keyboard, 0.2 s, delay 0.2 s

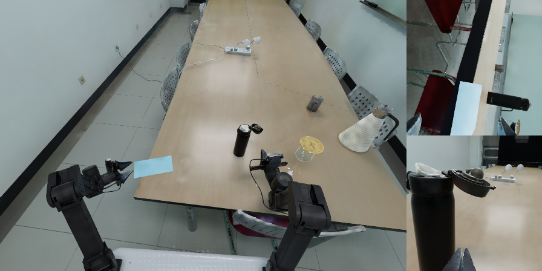R 294 704 520, -16 -10 98, 99 0 16, 0. L -385 848 521, 69 23 69, 16 -97 17, 63. Camera 860, 1 75 66, 100 -1 0

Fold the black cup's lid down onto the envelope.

L> d13 f6 s2 l2
